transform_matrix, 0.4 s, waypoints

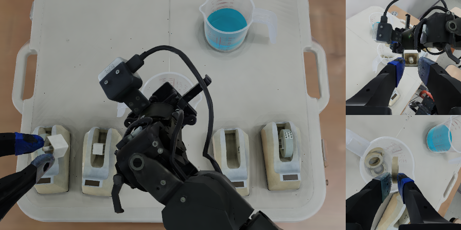R 363 17 131, 62 -4 -79, 51 -75 43, 7. L 244 134 316, 48 -78 -41, -80 -58 16, 17. Camera 157 -10 733, 29 3 -96, 0 -100 -3
right matrix: 0.605 0.505 0.616 0.363 0.662 -0.749 -0.035 0.017 0.443 0.429 -0.787 0.131; gripper: 0.007
left matrix: 0.360 -0.798 0.483 0.244 -0.246 -0.581 -0.776 0.134 0.900 0.160 -0.405 0.316; gripper: 0.017

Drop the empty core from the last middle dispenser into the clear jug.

right matrix: 0.655 0.487 0.578 0.369 0.586 -0.810 0.018 0.024 0.477 0.326 -0.816 0.133; gripper: 0.000
left matrix: 0.367 -0.797 0.481 0.234 -0.227 -0.578 -0.784 0.138 0.902 0.178 -0.393 0.313; gripper: 0.000
